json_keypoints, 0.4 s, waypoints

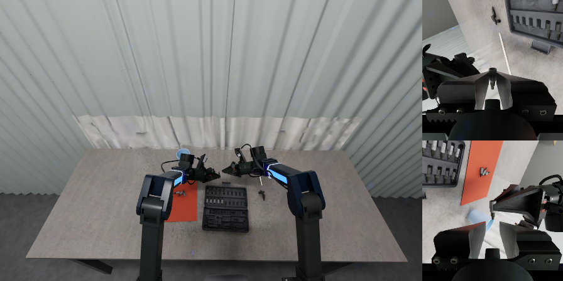R 470 -21 199, 17 87 -47, -29 50 81, 21. L 453 16 180, 17 -86 -47, 29 50 -81, 11. Camera -56 67 1016, 67 -2 -74, -3 -100 0
{"right": {"points": [449.0, -124.5, 255.2, 475.7, -30.8, 182.1, 463.6, -10.2, 215.6]}, "left": {"points": [432.7, 120.2, 236.9, 457.6, 24.1, 167.8, 448.6, 8.8, 192.6]}}

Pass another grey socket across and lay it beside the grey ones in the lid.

{"right": {"points": [452.3, -101.4, 242.8, 478.1, -7.8, 169.2, 466.0, 13.0, 203.3]}, "left": {"points": [432.7, 120.5, 236.9, 456.1, 21.8, 172.1, 450.2, 11.7, 188.4]}}
